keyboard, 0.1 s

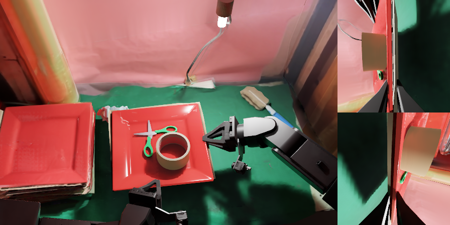R 105 815 460, -90 42 10, -42 -91 -1, 9. L -32 812 325, 29 41 86, 3 90 -44, 12. Camera 925, 0 83 56, 100 0 0

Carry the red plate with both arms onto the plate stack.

R> a23 r1 w2 x9 L> a24 w2 x12
